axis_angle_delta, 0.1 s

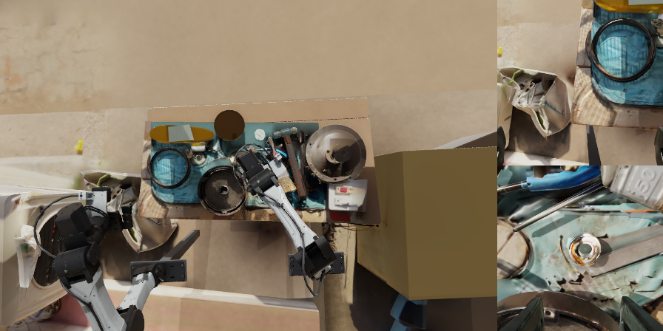R 337 -90 92, 6 4 -100, -81 -59 -7, 49. L 272 343 305, 44 1 -90, -1 -100 -1, 98. Camera 330 -58 1259, 5 0 -100, -5 -100 0

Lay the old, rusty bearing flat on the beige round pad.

right position: -0.2 0.3 -0.5; rotation: -0.44 0.77 -0.47 1.9; gripper: 4.9
left position: 0.0 0.0 0.0
